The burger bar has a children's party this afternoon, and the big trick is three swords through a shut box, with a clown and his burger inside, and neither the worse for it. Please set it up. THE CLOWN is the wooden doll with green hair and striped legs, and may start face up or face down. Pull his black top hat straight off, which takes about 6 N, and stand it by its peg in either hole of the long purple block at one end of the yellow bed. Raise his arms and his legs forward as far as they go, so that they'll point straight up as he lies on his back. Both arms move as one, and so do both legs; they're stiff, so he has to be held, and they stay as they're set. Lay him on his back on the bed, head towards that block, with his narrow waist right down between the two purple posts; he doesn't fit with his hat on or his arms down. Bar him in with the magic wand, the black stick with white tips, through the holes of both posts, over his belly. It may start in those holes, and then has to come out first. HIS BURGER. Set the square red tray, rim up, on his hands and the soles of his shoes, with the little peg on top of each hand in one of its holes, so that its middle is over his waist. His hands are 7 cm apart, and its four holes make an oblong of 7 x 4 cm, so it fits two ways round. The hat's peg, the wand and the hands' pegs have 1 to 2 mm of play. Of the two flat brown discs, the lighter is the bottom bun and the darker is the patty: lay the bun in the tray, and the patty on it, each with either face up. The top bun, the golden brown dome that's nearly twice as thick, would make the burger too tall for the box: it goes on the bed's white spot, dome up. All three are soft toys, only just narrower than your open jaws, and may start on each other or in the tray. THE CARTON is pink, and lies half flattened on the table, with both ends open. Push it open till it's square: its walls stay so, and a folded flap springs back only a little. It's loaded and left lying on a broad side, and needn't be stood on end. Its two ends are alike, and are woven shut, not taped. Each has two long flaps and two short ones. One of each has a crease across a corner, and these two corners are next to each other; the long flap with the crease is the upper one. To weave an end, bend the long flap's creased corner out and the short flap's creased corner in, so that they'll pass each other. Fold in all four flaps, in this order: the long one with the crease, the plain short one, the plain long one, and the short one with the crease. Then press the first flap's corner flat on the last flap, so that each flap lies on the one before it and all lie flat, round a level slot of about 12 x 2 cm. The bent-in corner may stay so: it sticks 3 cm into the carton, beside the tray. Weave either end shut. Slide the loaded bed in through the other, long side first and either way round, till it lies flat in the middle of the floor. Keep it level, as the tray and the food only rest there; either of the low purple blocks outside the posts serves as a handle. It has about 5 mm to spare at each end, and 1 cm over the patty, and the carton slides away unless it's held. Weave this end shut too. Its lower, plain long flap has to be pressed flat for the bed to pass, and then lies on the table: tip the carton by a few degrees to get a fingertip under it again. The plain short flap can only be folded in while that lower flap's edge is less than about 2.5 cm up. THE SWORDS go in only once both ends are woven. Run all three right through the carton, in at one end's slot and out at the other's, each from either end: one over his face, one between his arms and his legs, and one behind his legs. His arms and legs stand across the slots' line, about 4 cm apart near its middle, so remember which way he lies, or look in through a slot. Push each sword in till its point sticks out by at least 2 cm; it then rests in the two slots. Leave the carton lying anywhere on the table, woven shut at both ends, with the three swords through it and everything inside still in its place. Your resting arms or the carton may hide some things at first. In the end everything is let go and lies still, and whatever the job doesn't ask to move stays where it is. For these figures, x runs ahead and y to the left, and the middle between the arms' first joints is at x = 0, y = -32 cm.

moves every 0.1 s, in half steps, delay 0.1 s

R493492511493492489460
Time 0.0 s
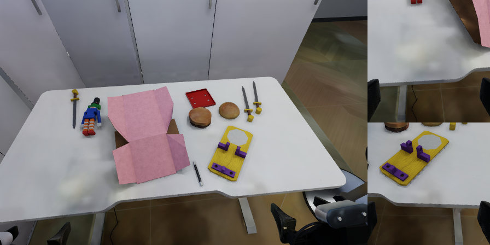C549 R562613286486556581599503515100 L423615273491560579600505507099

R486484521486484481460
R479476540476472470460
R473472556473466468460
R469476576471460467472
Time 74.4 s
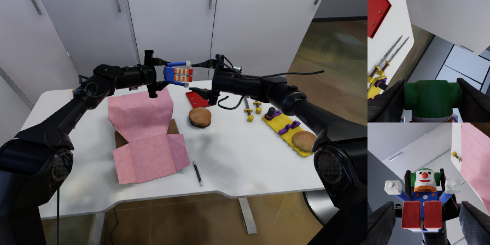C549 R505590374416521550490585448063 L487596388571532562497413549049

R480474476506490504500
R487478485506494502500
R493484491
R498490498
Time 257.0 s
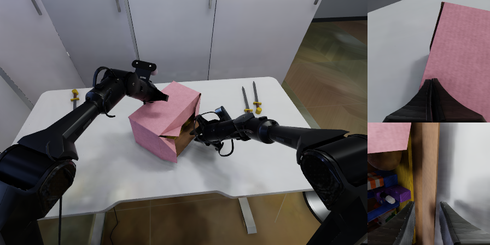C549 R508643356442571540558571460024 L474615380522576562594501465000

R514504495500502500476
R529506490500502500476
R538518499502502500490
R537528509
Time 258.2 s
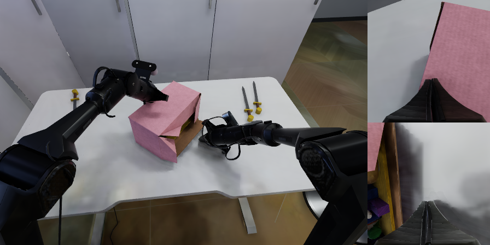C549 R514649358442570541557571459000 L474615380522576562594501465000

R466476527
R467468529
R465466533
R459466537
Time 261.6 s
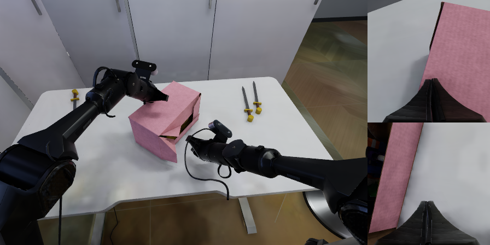C549 R508641341460571558577560478000 L474615380522575562594501465000

R467488463540482503500
R450486430553478492500
R442484409562480481500
R440480421562490473500
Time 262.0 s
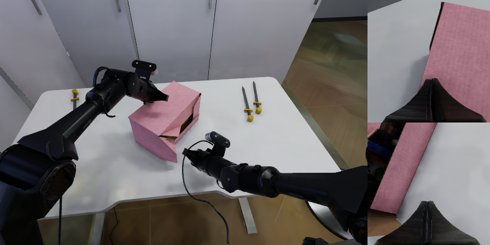C549 R502641331457558569581559501000 L474615380522575562594501465000

R441482437561496471500
R435490482542500477500
R428494524525502486500
R451492554512502495500
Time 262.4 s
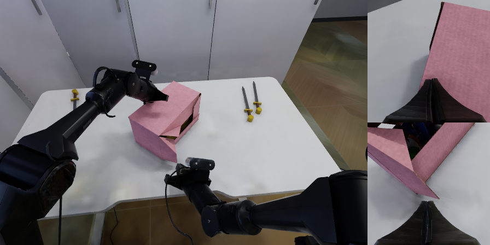C549 R491639325462544581587546516000 L474615380522575562594501465000

R479496560506500499500
R503502564
R503506562
R493504562
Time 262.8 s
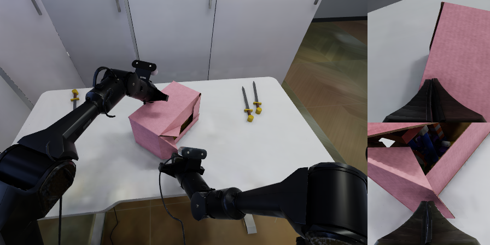C549 R491638333463543583588545516000 L474615380522575562594501465000

R485504561
R479500552
R476498544
R484498529
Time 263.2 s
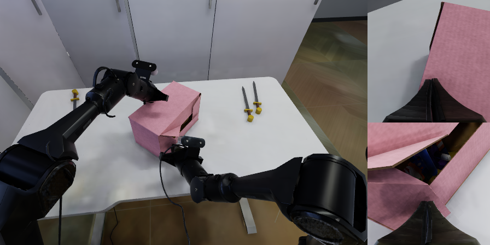C549 R489638342462543582587546516000 L474615380522575562594501465000

R488498519
R500498504
R506498495
R506498495
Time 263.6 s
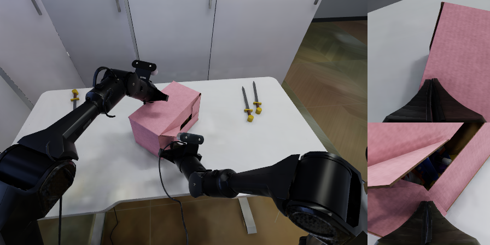C549 R489639344463544582587546515000 L474615380522575562594501465000

R504498496
R498494500
R498492502
R498492502
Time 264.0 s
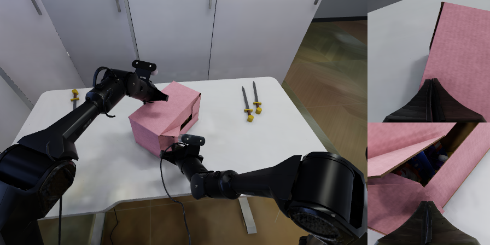C549 R490639343463545581588545515000 L474615380522575562594501465000

R498494502
R498494502
R498496502
hold
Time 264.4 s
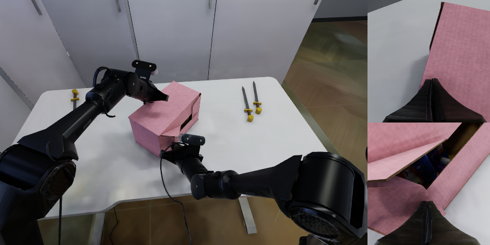C549 R490638343462543582587546517000 L474615380522575562594501465000

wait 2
L498480500
L498458500
L480434494504504500500
L463410491512508499500
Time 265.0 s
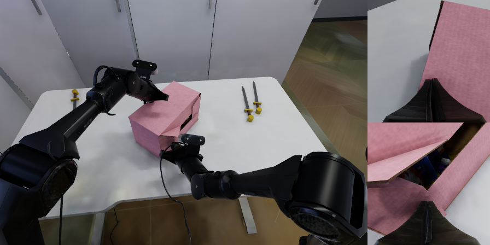C549 R490638343462543582587546517000 L474615379522578559593501464000

L433390488520520496500
L407372490529526492500
L407422512526534480500
L419480527516538471500
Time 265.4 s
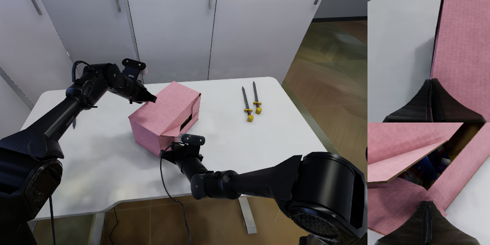C549 R490638343462543582587546517000 L465613375530579554588499453000

L438526523511540461500
L445548511508538455500
R521498486 L465536485510532457500
R541496471 L481516464509524461500
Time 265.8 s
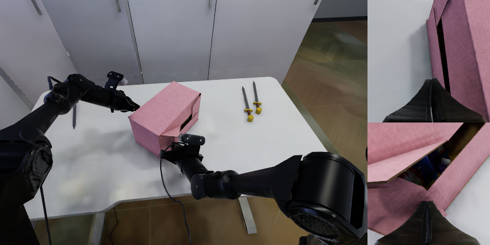C549 R490638343462543582587545517000 L455629373561570537571473435000

R548462474 L493492461512516471500
R541428485 L496476472514512477500
R530404499 L488460497517504487500
R528402502 L485452515518498496500
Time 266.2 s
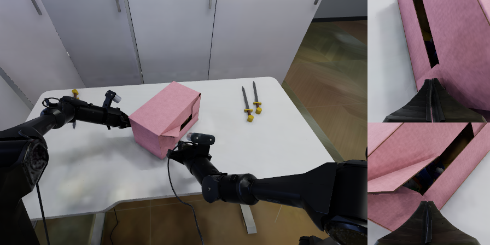C549 R496630340461541583587546518000 L456635364574561528559460430000

R493430517 L486448519520494502500
R461458529 L493448517520494502500
R454504516 L499448514520494504500
R464540497 L503446514520496504500
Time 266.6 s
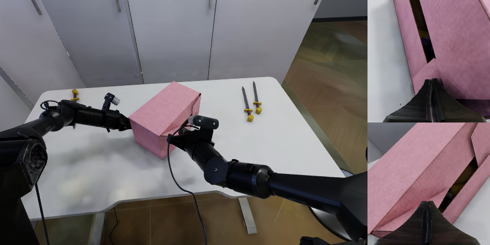C549 R496618344462540583587546517000 L456635363576559528558459430000

R467560489 L505446512520496504500
R465558491 L509446511520496504500
R462552495 L507446515520498504500
R460542497 L502446518520498504500
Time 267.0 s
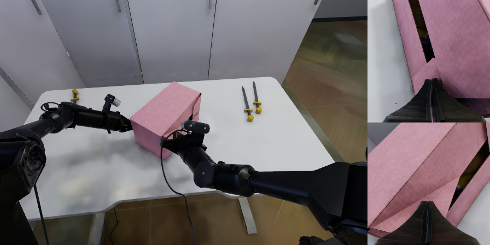C549 R491625343463542583587546516000 L457635361575559529559459431000

R458534498 L502446518520498504500
R456530498 L502446518520498504500
R464524495498494498500 L502446518518498504500
R469518491496494498500 L503446516518500504500
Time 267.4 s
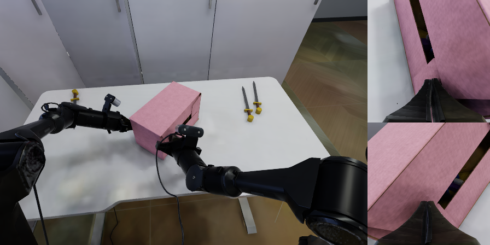C549 R488629345465541584588546515000 L457635362574560532561461431000

R475514490496494498500 L505452510514502501500
R477510490496492498500 L505462508512502499500
R477510490496492498500 L504476504508502499500
R477510490496492498500 L504484502
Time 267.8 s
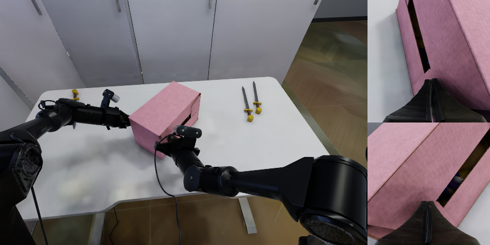C549 R487630345465541584588546515000 L457630364573559535561466429000

R492510481498494498500 L504490500
R508510473498494498500 L504494498
R510508475498494500500 L506496499
R511502485 L504498498
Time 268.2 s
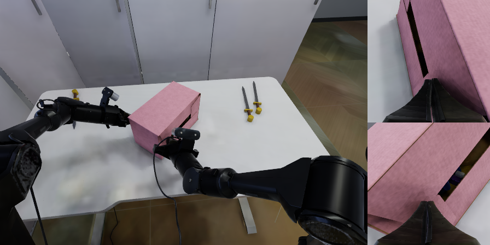C549 R486632342463542583588544517000 L458629364574558535561466428000

R510496495
R510494497 L498504500
R510494499 L498504500
R510494499 L496504502
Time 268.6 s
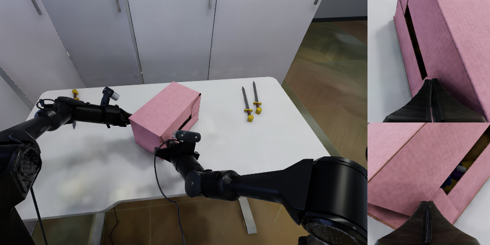C549 R486632341462543582588545518000 L458628363574557535560466428000

R508496501 L496506502
R506498502 L494506501
R506500502 L494506503
R506500502 L494506503
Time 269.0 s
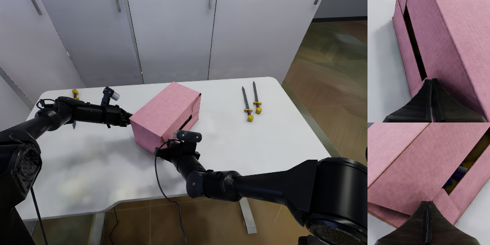C549 R487631341461542582587545518000 L458628363575557534560466428000

R504500502 L494504503
L494504503
L494504501
R525494490500502498500 L479504514
R546488478 L464502525
R540490479 L468502521
R535482485498502498500 L465500511498496504500
R533474491 L468496501496492504500
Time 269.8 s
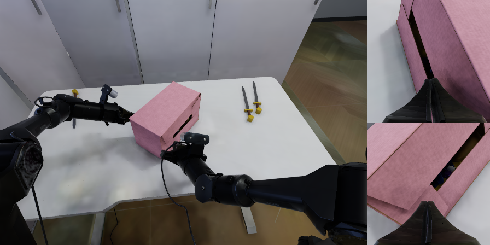C549 R492629338462542582588545518000 L456627366575557534559467426000

R533472491496500498500 L468494499496492504500
R529480492 L470490497498492504500
R523488494494500496500 L472490498500492504500
R519492494494500498500 L476492496500494504500
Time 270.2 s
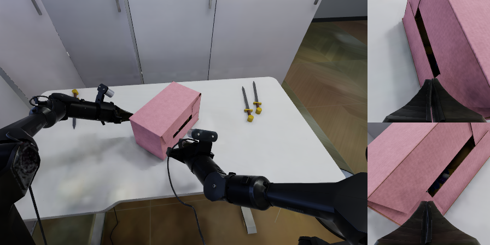C549 R497624336462542582588545518000 L453626366573558536561467428000

R516494495 L478494496498494502500
R516494495 L478496498498494502500
R514494495 L478496498498492502500
R514494495 L478496496498492504500
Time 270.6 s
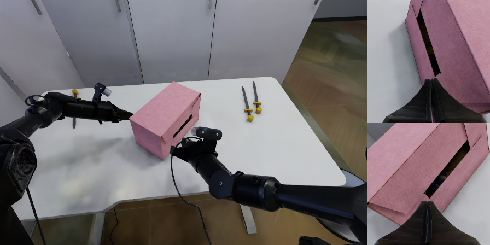C549 R499622336462543582588545518000 L452625365573558537562467429000

R510498497 L480498496498494504500
R506502499 L482502500498494502500
R504504498 L484504501
R502506498 L486504501
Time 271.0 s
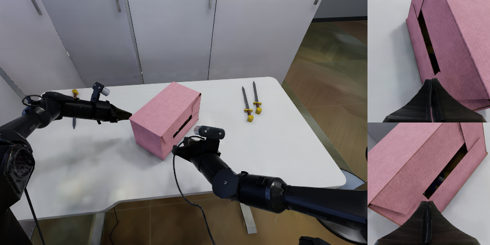C549 R500620335462543582588545517000 L451624365572558537563467430000

R502506500 L486502501
R502504500 L486502503
L488500503
L492500501
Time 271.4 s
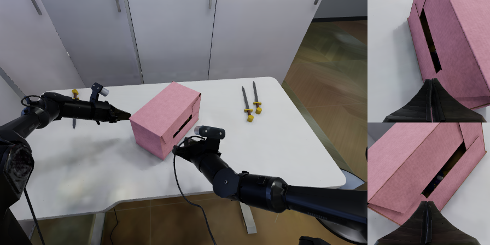C549 R501621335462544581588544517000 L450625365572559538564467431000

L496502502
hold
R511452511504488504540 L475488460499482508500
R524404522509478509540 L451472418501464516500
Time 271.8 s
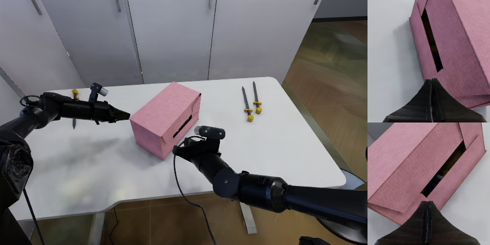C549 R501620336461545581588545517011 L449624363570560539566467433000

R551412559504474496530 L431460388500450520500
R569440588500476480511 L426454379502444522500
R599486591489486465500 L422456377502442522500
R618510578481494460500 L422458375500442522500
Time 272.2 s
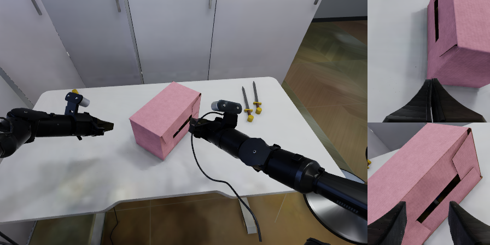C549 R513608348455546576587541526041 L438616342548566557586477455000

R636534558475506458500 L420458375500442522500
R647542545471518457500 L420458375500442522500
R653544543473526460500 L420458373500442520500
R652544549475530462500 L420458373498442520500
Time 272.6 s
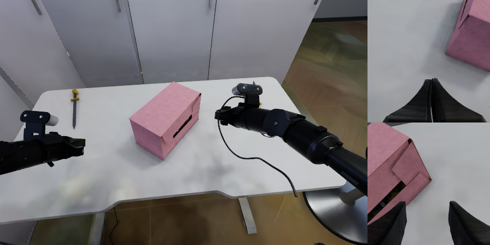C549 R537613356473566571596523515041 L424608321518569570598490485000

R641552568479528466500 L432466382495448516500
R629558583480526470500 L441474393493454513500
R607560585484520477500 L457484418493466509500
R590560580488516481500 L469486437495476508500
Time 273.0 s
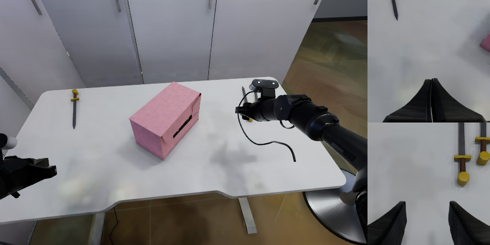C549 R557621366493576565600509500041 L414602305493570571599498511000

R565550562493510487500 L483490466498488504500
R548540548495506490500 L495492486
R527520532499504494500 L502492498
R512504523 L504492502
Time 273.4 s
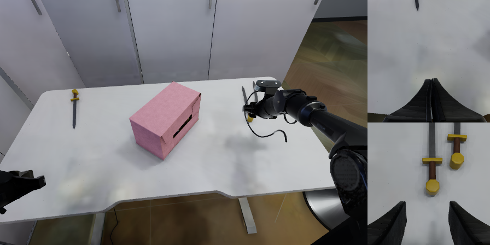C549 R568631374503580560600501494041 L411602298485571569598501521000

R505496514 L504492504
R503496512 L504492504
R501498512 L504494504
R501498510 L502498502
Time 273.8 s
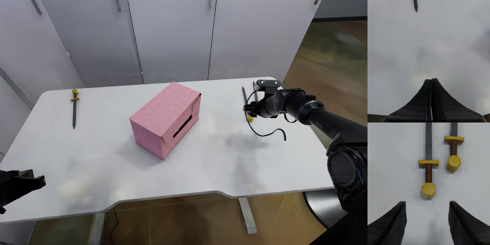C549 R568631375504580560600500494041 L411601298485570569598501520000

R501498508
R499498506
R499498506
hold
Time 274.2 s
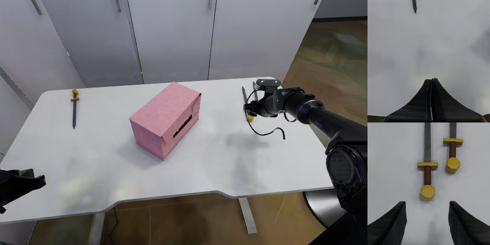C549 R569631376504580560600500493041 L412601298485570570598501519000

hold
hold
hold
hold
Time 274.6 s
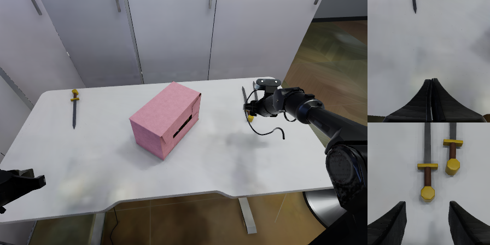C549 R569631376504580561600500494041 L412601298485570570598501519000

R499520506
R501540512
R503558516
R503568514
R502552504
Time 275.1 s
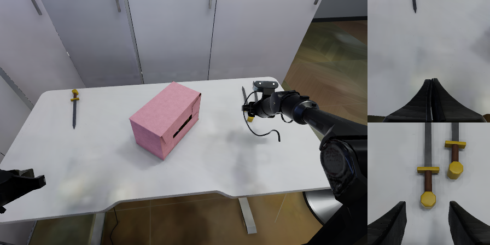C549 R569637380504579562600500494041 L412601298486570570598501519000

R502542502
R502538504
R503538508
R503538510
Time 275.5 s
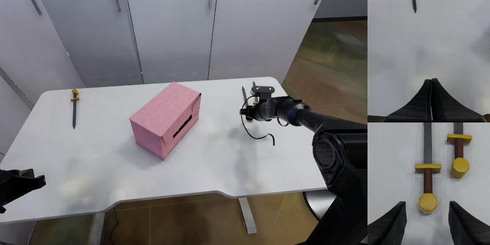C549 R569643382504579561600500494041 L412601298486570570598501519000

R503532510
R503522512
R503516512
R503512512
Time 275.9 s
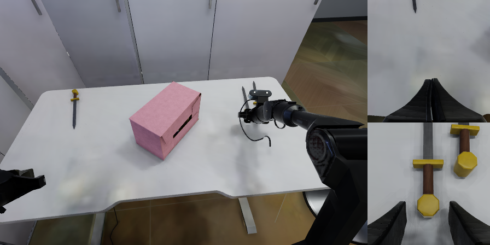C549 R569648383504580560600500494041 L412601298486570570598501519000

R503512510
R503514510
R503510508
R503506506
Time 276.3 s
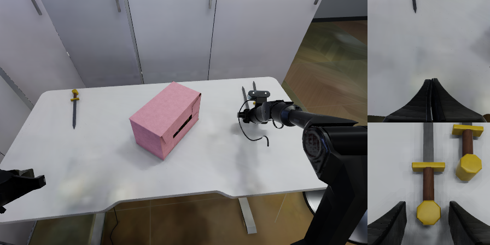C549 R569650385504580560600500494041 L412601298486570570598501519000

R504502502
hold
hold
hold
R502500500500500500460
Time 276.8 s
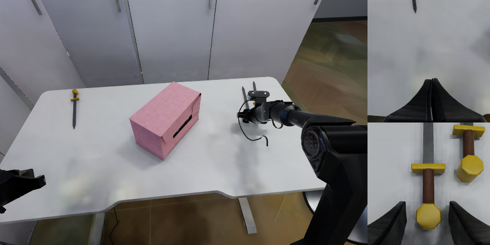C549 R569650385504579561600500494041 L412601298486570570598501519000

R502500500500500500460
R500500498500500502473
R500500500500500502479
R500500500500500500479
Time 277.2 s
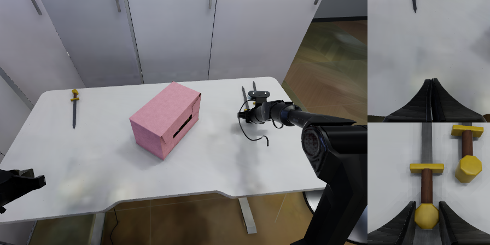C549 R569650385504579561600500494022 L412601298486570570598501519000

R500500500500500500479
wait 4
R500474498
R500448498
R502432472494492498490
